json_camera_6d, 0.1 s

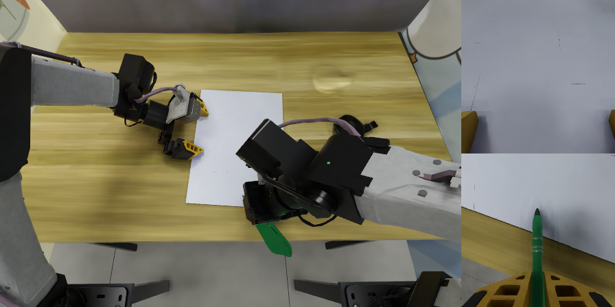R 49 106 487, -30 38 88, 94 -6 34, 7. L -70 -54 603, 85 27 45, -7 91 -41, 94. Camera 539, 1 -42 -91
{"right": {"position": [0.049, 0.106, 0.487], "rotation": [-0.181, -0.923, 0.339, 0.937, -0.057, 0.344], "gripper": 0.007}, "left": {"position": [-0.070, -0.054, 0.603], "rotation": [0.519, -0.320, -0.793, -0.072, 0.908, -0.413], "gripper": 0.094}}

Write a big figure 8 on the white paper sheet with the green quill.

{"right": {"position": [0.049, 0.098, 0.476], "rotation": [-0.178, -0.935, 0.308, 0.927, -0.054, 0.371], "gripper": 0.000}, "left": {"position": [-0.078, -0.043, 0.615], "rotation": [0.577, -0.327, -0.748, -0.054, 0.899, -0.435], "gripper": 0.094}}
